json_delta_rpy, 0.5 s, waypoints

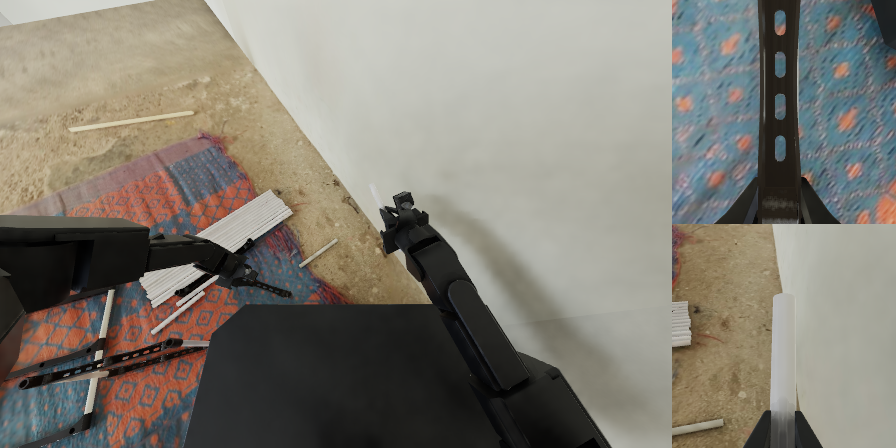R 492 -93 346, 87 32 -37, 40 -91 15, 11. L 399 302 74, -15 -38 -91, -95 32 2, 19. Base. Camera 217 24 771, 49 0 -87, 0 -100 0

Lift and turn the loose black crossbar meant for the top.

{"right": {"position": {"x": 0.3, "y": 0.1, "z": 0.1}, "rotation": {"roll": 0.0, "pitch": -0.1, "yaw": 0.1}, "grip": 0.00}, "left": {"position": {"x": -1.2, "y": 6.4, "z": 6.1}, "rotation": {"roll": -0.4, "pitch": -0.6, "yaw": 20.0}, "grip": 0.00}, "base": {"forward": -0.1, "left": 0.1, "turn_left": 0.0}}
